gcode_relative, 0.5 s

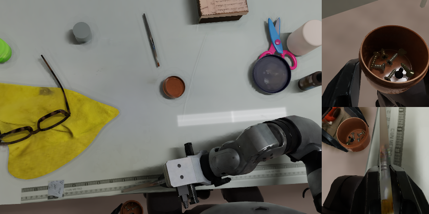R 91 136 21, -28 67 -69, 96 21 -18, 9. L 14 204 -52, 77 -42 -48, -47 -88 1, 49. Camera 150 200 698, 14 -8 -99, 0 -100 9

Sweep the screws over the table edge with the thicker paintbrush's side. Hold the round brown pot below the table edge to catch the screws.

T1 G91 G1 X46.3 Y-62.2 Z-2.2 A1.6 B-4.1 C-2.7 S0.0
T2 G91 G1 X6.3 Y3.3 Z78.8 A0.5 B0.1 C-8.5 S37.9
